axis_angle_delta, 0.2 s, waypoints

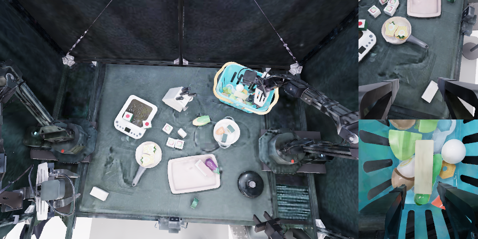R 237 -318 80, 11 31 -94, 93 -36 -1, 37. L -181 315 254, 13 -52 -85, -98 -21 -2, 51. Camera -141 -20 935, 28 2 -96, 5 -100 0

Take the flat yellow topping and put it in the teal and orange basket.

right position: -0.2 -1.7 10.0; rotation: 0.33 -0.24 -0.91 0.9; gripper: 5.2
left position: 0.1 -0.1 -0.1; rotation: 0.01 0.74 -0.67 0.6; gripper: 5.2
